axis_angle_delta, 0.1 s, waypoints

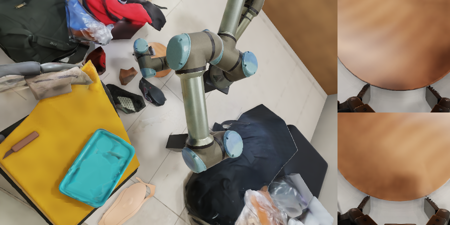R 196 -376 8, 24 19 -95, 62 -78 0, 87. L 392 -221 7, -25 -19 -95, -61 79 1, 88. Camera 603 389 1247, -36 -27 -89, -86 -28 43

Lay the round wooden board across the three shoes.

right position: 0.2 0.1 0.0; gripper: 8.8
left position: 0.1 0.0 0.1; rotation: 0.56 -0.81 0.18 0.2
